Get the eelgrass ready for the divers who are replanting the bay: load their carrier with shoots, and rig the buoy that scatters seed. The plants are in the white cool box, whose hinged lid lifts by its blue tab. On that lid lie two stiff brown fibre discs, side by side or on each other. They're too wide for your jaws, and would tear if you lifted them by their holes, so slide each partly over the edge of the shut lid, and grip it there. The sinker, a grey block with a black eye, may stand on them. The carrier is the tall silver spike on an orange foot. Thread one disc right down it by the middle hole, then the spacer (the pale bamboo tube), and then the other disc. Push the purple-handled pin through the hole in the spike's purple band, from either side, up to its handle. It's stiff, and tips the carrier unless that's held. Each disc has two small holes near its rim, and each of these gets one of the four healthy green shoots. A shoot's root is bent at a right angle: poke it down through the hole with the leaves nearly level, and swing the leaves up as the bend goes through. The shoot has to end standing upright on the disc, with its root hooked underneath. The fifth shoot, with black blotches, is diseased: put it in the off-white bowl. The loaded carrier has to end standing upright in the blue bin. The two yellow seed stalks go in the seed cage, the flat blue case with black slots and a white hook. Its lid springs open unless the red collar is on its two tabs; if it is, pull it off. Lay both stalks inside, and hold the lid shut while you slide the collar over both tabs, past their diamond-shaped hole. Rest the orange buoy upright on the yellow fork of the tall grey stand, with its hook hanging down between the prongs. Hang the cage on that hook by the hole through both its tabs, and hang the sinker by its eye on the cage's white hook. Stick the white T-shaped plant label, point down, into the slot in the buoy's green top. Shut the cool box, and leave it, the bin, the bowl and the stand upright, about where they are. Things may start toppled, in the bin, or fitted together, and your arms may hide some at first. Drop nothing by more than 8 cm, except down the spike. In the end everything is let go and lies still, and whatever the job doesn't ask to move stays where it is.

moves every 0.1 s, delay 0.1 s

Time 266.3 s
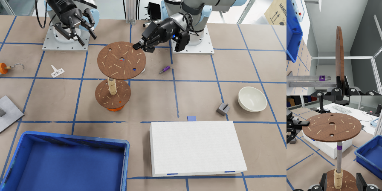C560 R460625374561550438429499429050 L500619363424498435501400502006

L477500509
L477500510
L477500510
L477501509
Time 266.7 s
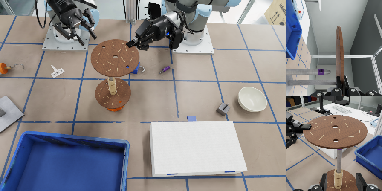C560 R460625374561550438429499429050 L494619365424498435501400502006

L478502509
L483507507
L488511505
L492514503
